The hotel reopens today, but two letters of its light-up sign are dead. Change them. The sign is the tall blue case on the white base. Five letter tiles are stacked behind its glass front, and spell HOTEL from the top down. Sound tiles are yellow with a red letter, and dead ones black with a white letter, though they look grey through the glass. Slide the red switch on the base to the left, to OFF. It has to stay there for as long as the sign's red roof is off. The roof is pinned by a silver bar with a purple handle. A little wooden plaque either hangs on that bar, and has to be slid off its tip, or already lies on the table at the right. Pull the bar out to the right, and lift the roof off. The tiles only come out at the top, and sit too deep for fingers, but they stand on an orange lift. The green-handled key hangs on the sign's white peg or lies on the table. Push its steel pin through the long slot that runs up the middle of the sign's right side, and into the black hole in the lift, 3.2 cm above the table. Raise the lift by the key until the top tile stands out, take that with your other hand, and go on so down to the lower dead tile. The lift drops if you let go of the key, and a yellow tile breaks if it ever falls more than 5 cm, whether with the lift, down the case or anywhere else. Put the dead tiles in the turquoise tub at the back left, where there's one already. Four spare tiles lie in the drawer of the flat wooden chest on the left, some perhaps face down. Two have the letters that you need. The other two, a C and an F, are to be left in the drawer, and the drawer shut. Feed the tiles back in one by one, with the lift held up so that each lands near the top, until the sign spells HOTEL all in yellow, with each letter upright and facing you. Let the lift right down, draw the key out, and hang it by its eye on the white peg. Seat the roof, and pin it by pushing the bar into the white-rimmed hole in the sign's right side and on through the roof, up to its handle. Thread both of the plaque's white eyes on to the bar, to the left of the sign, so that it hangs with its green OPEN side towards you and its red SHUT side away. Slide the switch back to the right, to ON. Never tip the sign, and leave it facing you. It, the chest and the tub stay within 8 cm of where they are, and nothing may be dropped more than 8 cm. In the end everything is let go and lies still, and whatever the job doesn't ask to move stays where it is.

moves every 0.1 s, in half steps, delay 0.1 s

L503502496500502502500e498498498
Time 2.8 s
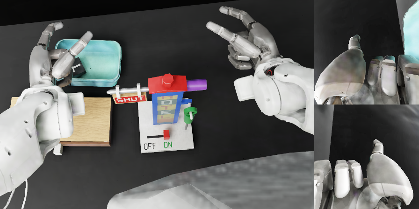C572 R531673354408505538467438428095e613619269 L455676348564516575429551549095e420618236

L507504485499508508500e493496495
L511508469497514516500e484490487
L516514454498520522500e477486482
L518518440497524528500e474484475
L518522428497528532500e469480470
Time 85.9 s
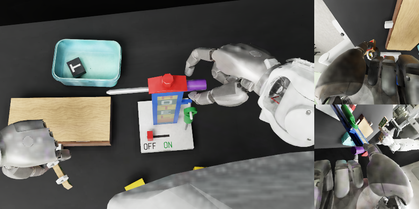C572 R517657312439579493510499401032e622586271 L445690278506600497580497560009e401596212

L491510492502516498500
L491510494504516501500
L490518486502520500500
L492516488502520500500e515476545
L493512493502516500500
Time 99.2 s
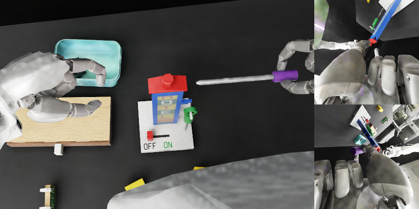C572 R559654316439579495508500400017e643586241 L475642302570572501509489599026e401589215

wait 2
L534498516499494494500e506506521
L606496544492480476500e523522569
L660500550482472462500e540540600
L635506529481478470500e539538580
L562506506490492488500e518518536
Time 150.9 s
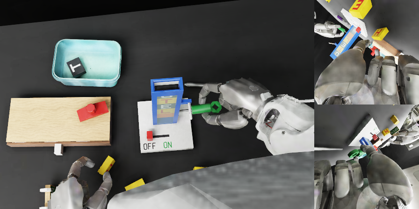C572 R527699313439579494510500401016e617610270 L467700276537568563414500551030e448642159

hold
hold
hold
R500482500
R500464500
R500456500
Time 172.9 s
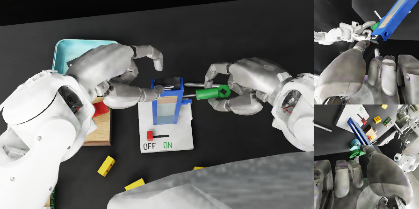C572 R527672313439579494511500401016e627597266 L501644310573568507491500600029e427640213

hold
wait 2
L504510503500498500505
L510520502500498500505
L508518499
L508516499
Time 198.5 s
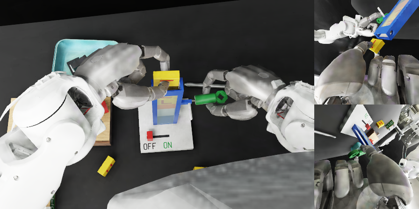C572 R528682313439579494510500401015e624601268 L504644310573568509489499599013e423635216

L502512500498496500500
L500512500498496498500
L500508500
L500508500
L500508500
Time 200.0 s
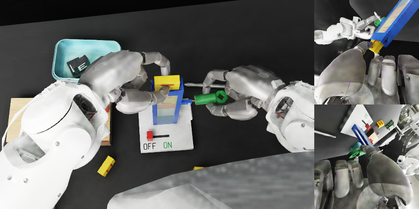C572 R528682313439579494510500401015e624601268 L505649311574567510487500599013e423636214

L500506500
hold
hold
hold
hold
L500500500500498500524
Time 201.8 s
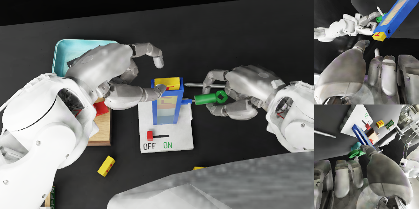C572 R528682313439579494510500401015e624601268 L501642310573567511486500599032e420634211

L516528468500502502500e495502479
L551578393499510504500e487506435
L577596333500516502500e482502406
L564568353498514498500e485496422
L526526433498506498500e494496466
L504504487
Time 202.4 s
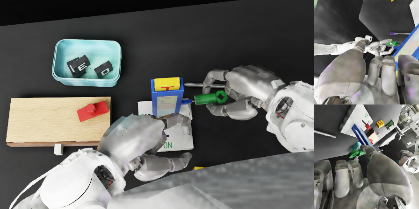C572 R528682313439579494510500401015e624601268 L514657282574568504495500600032e418634199

hold
hold
hold
L502510502e502502502
L509536508496500497500e509508510
L518570513495500495500e515514519
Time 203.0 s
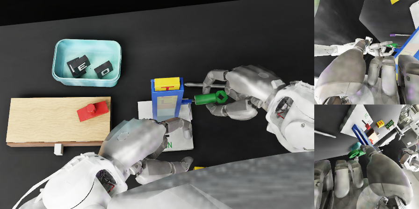C572 R528682313439579494510500401015e624601268 L515661282574567503495501600032e419635200

L525598510497502493500e522520524
L528616503e526522529
L530624493500506500500e527520531
L527620482501510504500e527518533
L522604477503510505500e526516529
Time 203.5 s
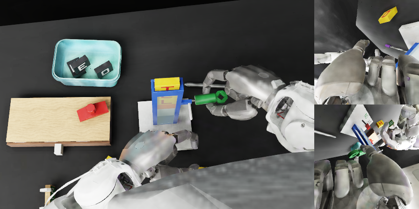C572 R528682313439579494510500401015e624601268 L521692282575566499499503600032e425640206

L514580480505510505500e521512522
L506548487504508503500e512506514
L503516494e505502507
hold
hold
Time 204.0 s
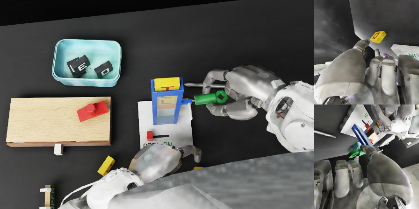C572 R528682313439579494510500401015e624601268 L523703278573568496505500600032e428642210

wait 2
L510508502
L518518503500498500500
L522518504
L516520501
L512522500
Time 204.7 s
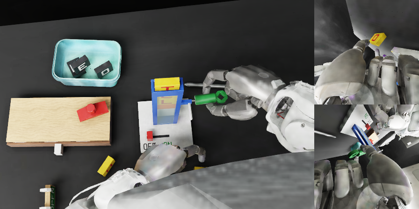C572 R528682313439579494510500401015e624601268 L527707279573568497504500600032e432644211

L512524500
L512522500
L509514497
L504504499500500500476
L500500500500500500476
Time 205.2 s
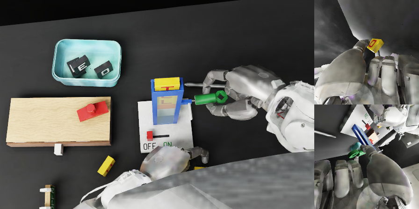C572 R528682313439579494510500401015e624601268 L529712279573568497504500600020e435646212

L500500500500500500491
hold
hold
hold
L500460500
L500420500
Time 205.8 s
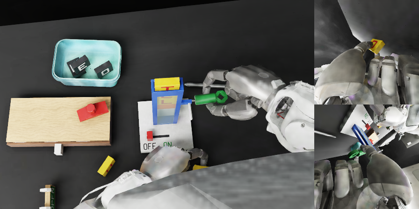C572 R528682313439579494510500401015e624601268 L529708279573568497504500600013e434645212

L496450501
L496490499
hold
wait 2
R500520500e493510505
R500554500e480528511
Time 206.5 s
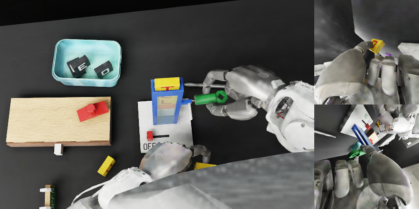C572 R528683313439579494511500401015e623602268 L529702279573568497504500600013e430643211

R498560500e476532510
R498532498e487516506
R500506498
hold
hold
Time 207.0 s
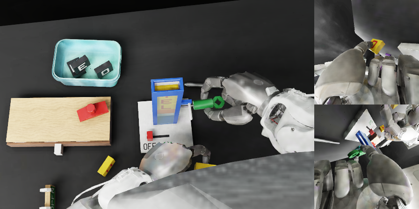C572 R528691313439579494510500401015e620606269 L529702279573568497504500600013e430643211

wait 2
L497488506e496498497
L488454520498494498500e487494492
L478412535497488495500e478488484
L465382537497488495500e470482477
L456364529498492498500e466478474
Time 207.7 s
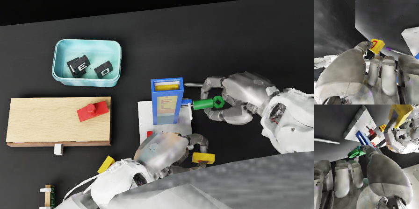C572 R528691313439579494510500401015e620606269 L524684285575566501497502600013e426641208

L455362517500494500500e466476474
L457374503503498505500e470476477
L467402492505500507500e475480481
L479442490e486486487
L492480497e495494495
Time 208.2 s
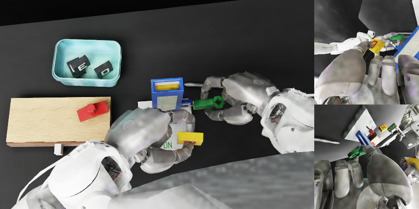C572 R528691313439579494510500401015e620606269 L515655286574568504495500600013e420636203

hold
hold
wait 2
L486490534502498502500e508506515
L458460604502490502500e526518549
L443428646502486498500e542522574
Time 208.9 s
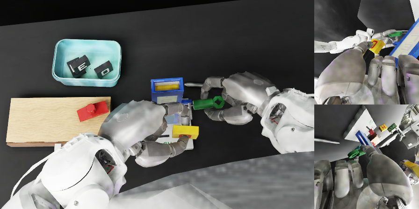C572 R528691313439579494510500401015e620606269 L511652296572569506492500600013e421636206

L454430616501490496500e538516565
L482466548e517506529
L499492508
hold
hold
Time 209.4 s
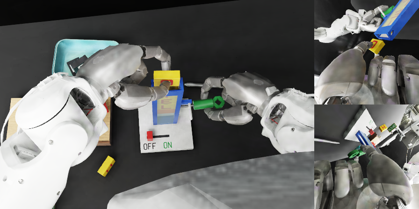C572 R528691313439579494510500401015e620606269 L505643310573568509487500599013e426639215

hold
L500506500502498500500
L500510500502496500500
L500512500500496500500
L500510500500496500500
L502508500
L500508500
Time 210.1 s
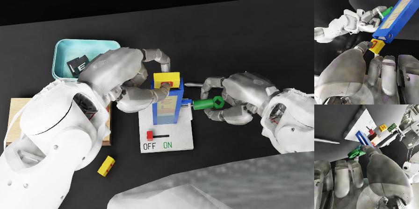C572 R528691313439579494510500401015e620606269 L505646310573568512484499599013e427640213

L500508500
L500508500
L500506500
L500506502
L500506502
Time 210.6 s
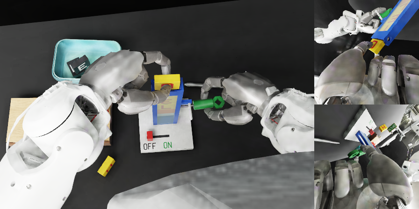C572 R528691313439579494510500401015e620606269 L505648310573568512484499599013e427640213

L500506500
L500506500
L500508500
L500508500
L500508500
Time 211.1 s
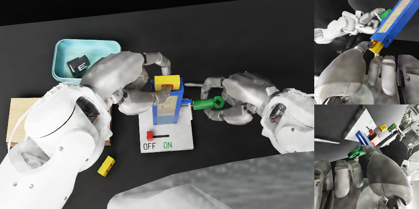C572 R528691313439579494510500401015e620606269 L505649310573568512484499599013e427640212

L500508502502498500500e507508493
L500506502e509508493
hold
hold
hold
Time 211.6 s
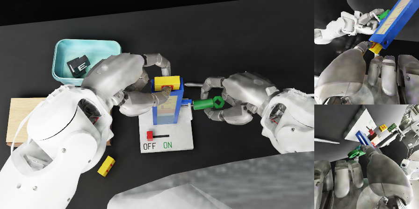C572 R528691313439579494510500401015e620606269 L505650311573568513483498599013e428641212

hold
L500500500500500500525
L500500500500500500525
L500500500500500500513
hold
hold
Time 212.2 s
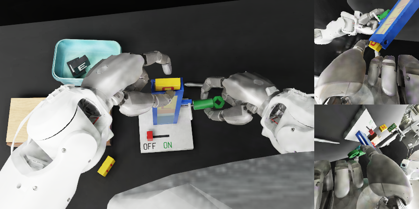C572 R528691313439579494510500401015e620606269 L505650311573568513483498599032e428641212

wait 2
L486468498
L470434495
L478454496
L494490499
hold
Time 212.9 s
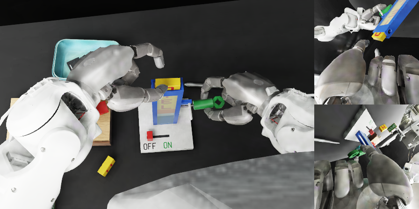C572 R528691313439579494510500401015e620606269 L501642310573568513483498599032e424639209

hold
L487510496498494498500e494498485
L457532480498480498500e479494446
L430554460498466500500e463482408
L421560442498464502500e455466395
L433550440497470504500e461456408
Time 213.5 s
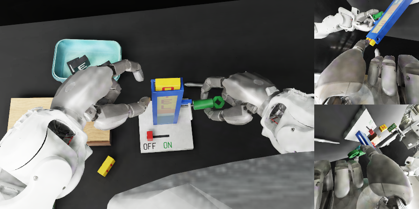C572 R528691313439579494510500401015e620606269 L489651303569567528463499593032e420636199

L459532456497480504500e473466443
L485514479500492500500e490484476
L497502495
hold
hold
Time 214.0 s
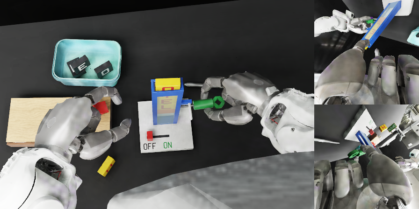C572 R528691313439579494510500401015e620606269 L484655297566567534455499589032e418633187

hold
L495510503500496498500e507508495
L482540509503482494500e528526478
L466582508504466490500e556548455
L455620490502456490500e583556431
L450646459499450494500e602550414
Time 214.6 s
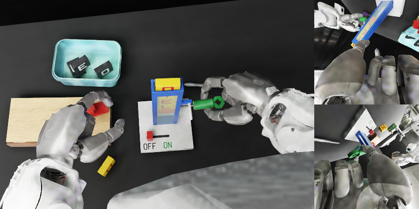C572 R528691313439579494510500401015e620606269 L476670298559563550436499577032e427638179

L456656426494450499500e612534405
L466648403491456503500e609516411
L480616401491466505500e589502428
L494570430493480505500e556496455
L499526471496492501500e521498483
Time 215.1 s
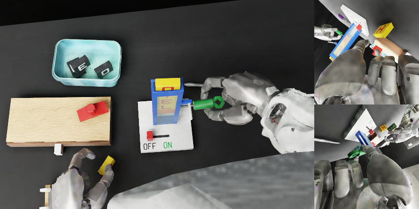C572 R528691313439579494510500401015e620606269 L468703278537568563414500551032e449644161

L501504496
hold
hold
hold
L501512504
L505522509500502500500
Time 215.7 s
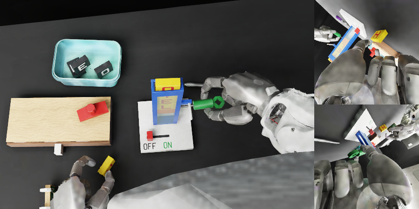C572 R528691313439579494510500401015e620606269 L468704277537569563414500550032e451644160

L506520511
L504520511
L504520511
L505520509
L505520509
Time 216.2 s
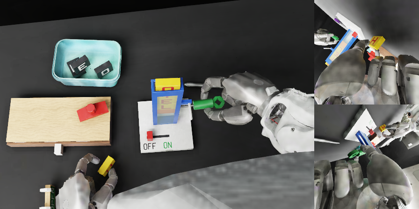C572 R528691313439579494510500401015e620606269 L470710280537568563414500551032e453646164

L503512507
L502502502500500500476
L500500500500500500476
L500500500500500500491
hold
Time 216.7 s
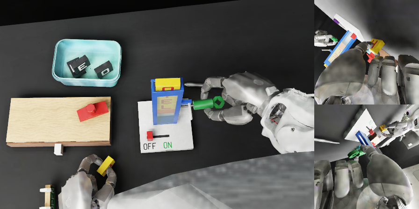C572 R528691313439579494510500401015e620606269 L470711281537568563414500551013e453647164

hold
hold
L500460500
L500420500
L500448500
L500490498
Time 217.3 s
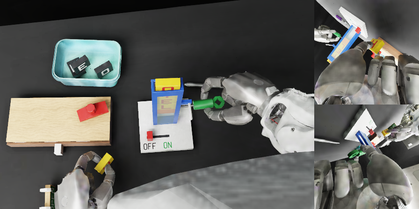C572 R528691313439579494510500401015e620606269 L470701281537568563414500551013e452645162

hold
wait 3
R500520502e491512503
R500554502e476530508
R498560500e472534507
R498530498e485518504
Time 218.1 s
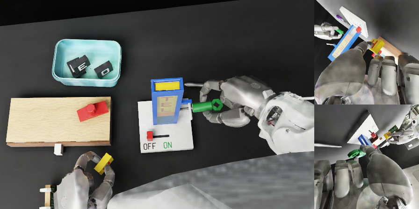C572 R528699313439579494511500401015e618609270 L470702281537568563414500551013e451645162

R500506500
hold
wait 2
L504486513502504498500e493502507
L519450546505514495500e471506529
L537404581508528491500e446508558
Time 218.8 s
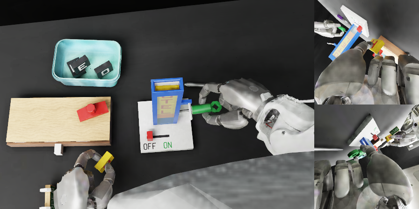C572 R528700313439579494511500401015e616611270 L472697285542567562417501555013e447645166

L555364593510542490500e428504579
L574338578512554492500e418494589
L584332545508560499500e415480593
L582344510505560507500e420468588
L570372482504556511500e431460573
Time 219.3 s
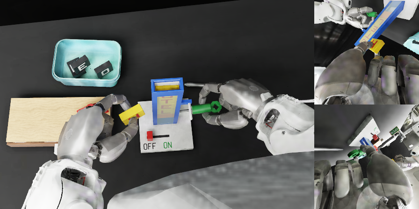C572 R528700313439579494510500401015e616611270 L492657299570561537453501588013e430643185

L550408470504544513500e446462554
L526448476502526511500e468474531
L510482490499510504500e488490512
hold
hold
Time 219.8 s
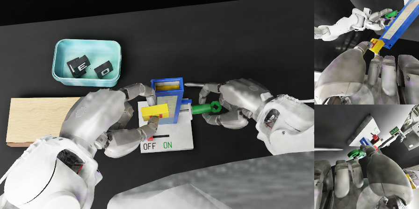C572 R528700313439579494510500401015e616611270 L500644295573565523473497596013e422638196

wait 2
L500502512e507506509
L504502537500506502500e520520536
L512498561497514504500e538530565
L522490571495520503500e548530585
L530482560496520501500e547520581
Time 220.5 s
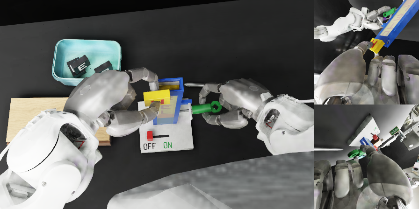C572 R528700313439579494510500401015e616611270 L501645306573567514482500598013e426641204

L526484539498514500500e533510556
L511492516e512504522
L504496503
hold
hold
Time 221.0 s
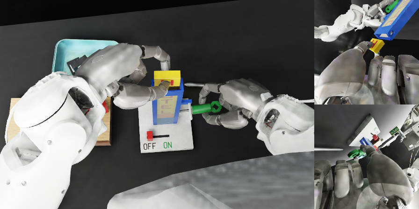C572 R528700313439579494510500401015e616611270 L505643310573567509488500599013e432643213

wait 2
L500506500502498500500
L500510500
L500512500502496500500
L498512500
L500510500500496500500
L500508500
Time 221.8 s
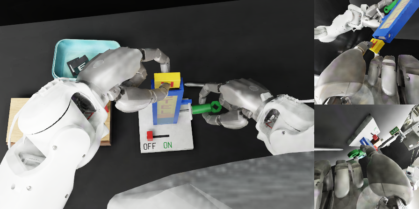C572 R528700313439579494510500401015e616611270 L504646310573567512485499599013e432644212

L500506500
L500506500
L500506500
L500506500
L500506500
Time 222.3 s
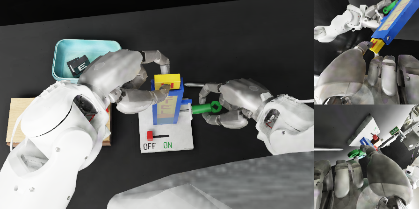C572 R528700313439579494510500401015e616611270 L505647310573567512484499599013e432644211

L500508500
L500508500
L498506500
L498508500
L500508500
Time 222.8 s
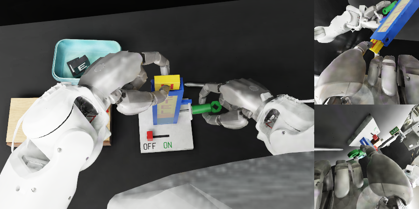C572 R528700313439579494510500401015e616611270 L505649310573567512484499599013e432644211

L500510502
L500508502
hold
hold
hold
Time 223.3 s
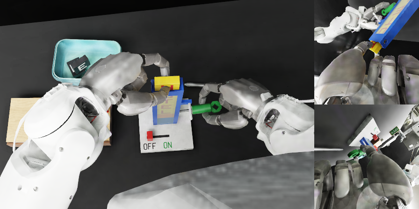C572 R528700313439579494510500401015e616611270 L505650311573567512484499599013e432644210

hold
L500500500502500498525
L500500500502500498525
L500500500500500500512
hold
hold
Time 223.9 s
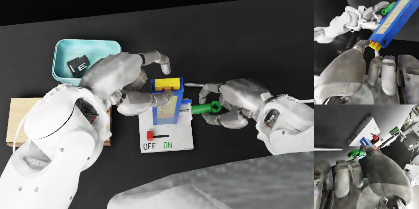C572 R528700313439579494510500401015e616611270 L504650311573567513484498599032e432644210

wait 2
L486468498
L470434495
L480456499
L494490499
hold
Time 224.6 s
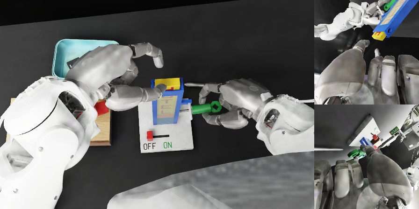C572 R528700313439579494510500401015e616611270 L501642310573567513484498599032e430643210

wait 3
R500512500 L490508500500498500505
R500524500 L482514499500498500505
R500522498 L484512499
R500522498 L482514501500498498500
R500526500 L480516501
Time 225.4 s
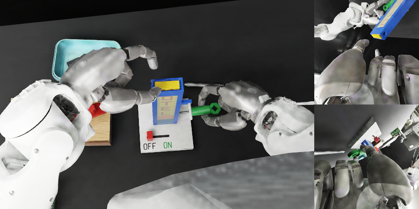C572 R528704313439579494511500401015e614614271 L497644310574566514483498599035e429642208

R500522500 L484514499
R500522500 L482512499500498498500
R500526500 L478516500
R500520498 L482514499
R500514498 L484514499500496500500
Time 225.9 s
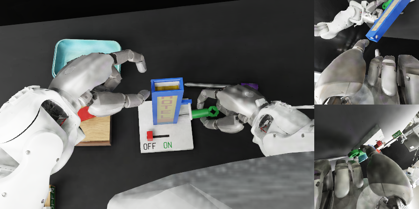C572 R528710313439579494511500401015e612617270 L493648310574565514482499598035e427642205

R500514500 L482516501
R512510500 L480520501500498498500
R524504502 L480520501
R532502503 L480520499500496498500
R522502502 L484512499
